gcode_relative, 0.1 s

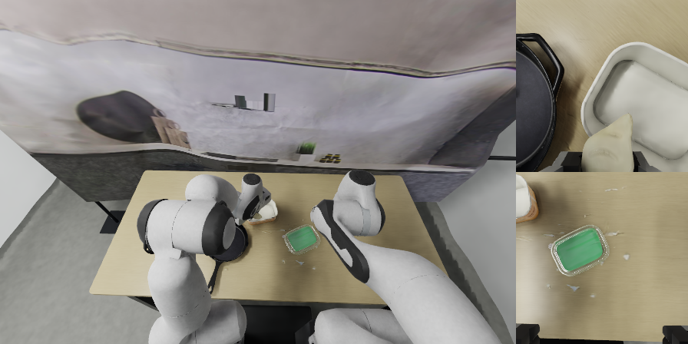R 333 -220 308, 0 0 -100, 0 -100 0, 78. L 477 96 107, 0 0 -100, 68 -73 0, 24. Camera -63 55 1083, 64 2 -77, 2 -100 -1

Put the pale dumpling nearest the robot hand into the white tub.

T2 G91 G1 X13.7 Y-11.5 Z-2.0 A-0.3 B-0.3 C-5.3 S19.4
